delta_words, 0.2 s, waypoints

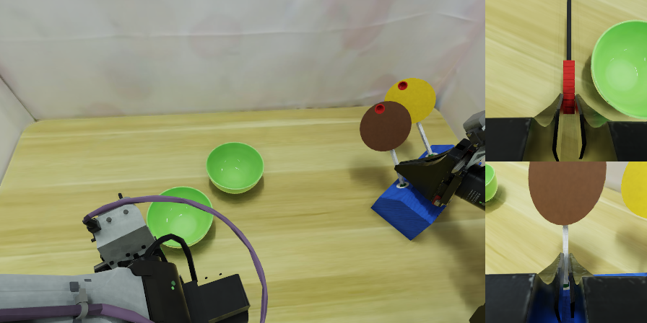R 314 447 327, -63 20 75, 77 3 64, 5. L -133 498 169, -40 50 77, 87 -6 49, 14. Camera 544, 4 81 59, 100 -5 0

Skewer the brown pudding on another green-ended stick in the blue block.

R left 2 near 3 tipaway 1 ccw 2 tipright 1 close 5 L left 5 down 16 away 5 tipnear 1 tipleft 2 close 14
